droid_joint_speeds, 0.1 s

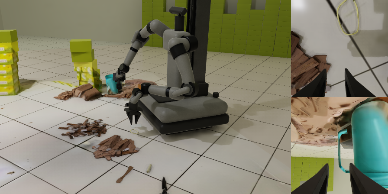R joints -33 71 -77 -78 -29 50 -50, 201 -633 147, -29 -72 -64, 94 -35 -3, 30. L joints 4 37 -47 -124 -82 53 -91, 327 100 96, 1 6 -100, -100 -2 -2, 27. Camera 848 1689 876, -33 -88 -34, -94 35 0

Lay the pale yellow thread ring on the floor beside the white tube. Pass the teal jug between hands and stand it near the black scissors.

[0.00, 0.00, 0.00, 0.00, 0.00, 0.00, 0.00, 0.67, -0.25, -0.35, -0.38, 0.40, 0.24, 0.38, 0.17, 0.69]
